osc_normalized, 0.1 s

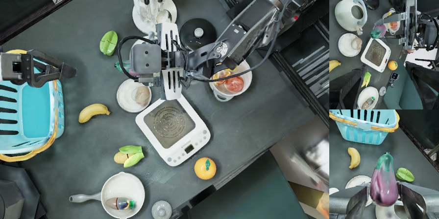R 50 -47 179, 55 54 -64, 82 -51 27, 37. L 79 79 301, -25 -70 -67, -58 -44 69, 62. Camera -125 3 703, 11 -8 -99, -58 -82 0

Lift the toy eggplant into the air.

[0.012, 0.049, 0.029, 0.026, -0.041, 0.004, 1.00, 0.000, 0.000, 0.000, 0.000, 0.000, 0.000, -1.00]
